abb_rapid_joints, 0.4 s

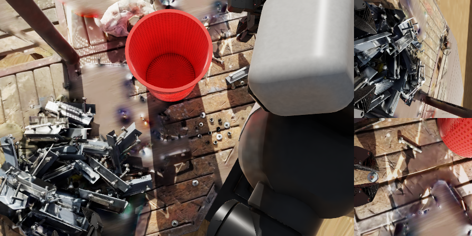R joints 31 -32 -3 -121 4 60 34, 227 -348 44, 24 14 -96, 49 -87 -1, 20. L joints 16 7 43 -111 -13 28 -67, 368 448 199, 76 -29 -58, -35 -94 2, 92. Camera 160 203 1162, 9 -16 -98, -86 -51 0
T_ROB_R: MoveAbsJ [31.3,-32.1,-3.4,-120.7,3.6,60.3,34.3], vmax, fine, tool0;
T_ROB_R: g_MoveTo 19.7;
T_ROB_L: MoveAbsJ [16.1,7.4,42.8,-110.8,-13.3,28.5,-66.9], vmax, fine, tool0;
T_ROB_L: g_MoveTo 92.4;

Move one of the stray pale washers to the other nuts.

T_ROB_R: MoveAbsJ [35.9,-28.4,-2.7,-129.2,4.2,60.7,31.3], vmax, fine, tool0;
T_ROB_R: g_MoveTo 7.3;
